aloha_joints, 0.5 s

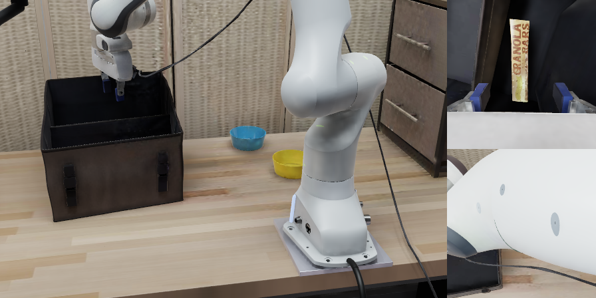R joints 29 20 20 -108 -9 126 165, 420 461 233, 0 0 -100, 92 39 0, 79. Camera -942 389 639, 91 -15 -40, -17 -99 0
[0.508, 0.347, 0.351, -1.885, -0.149, 2.206, 2.883, 0.99]

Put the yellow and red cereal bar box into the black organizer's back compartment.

[0.593, 0.255, 0.261, -1.804, -0.075, 2.047, 2.834, 0.99]
